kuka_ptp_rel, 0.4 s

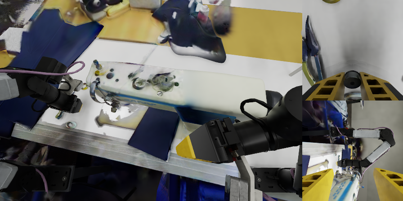R joints 63 65 41 7 -38 -97, 73 -48 269, -19 95 -23, 1 24 97, 60. L joints -14 93 49 -41 0 0, 260 342 27, 7 -2 -100, -25 -97 0, 20. Camera 56 4 563, 39 4 -92, 0 -100 -4

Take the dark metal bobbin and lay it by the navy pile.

R: GRIP(60.4)
L: PTP_REL {A1 0.06, A2 1.74, A3 0.60, A4 -0.05, A5 0.06, A6 0.01}
L: GRIP(9.8)
